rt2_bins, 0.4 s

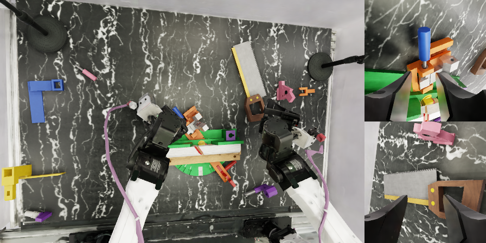R 466 -235 90, 64 -55 -54, -74 -24 -63, 51. L 410 73 59, 45 -33 -83, 52 -66 54, 33. Camera 458 179 723, -6 -18 -98, 2 -98 18

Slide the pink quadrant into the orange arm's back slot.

0 131 113 127 130 115 107 112 128 128 128 128 128 128 161
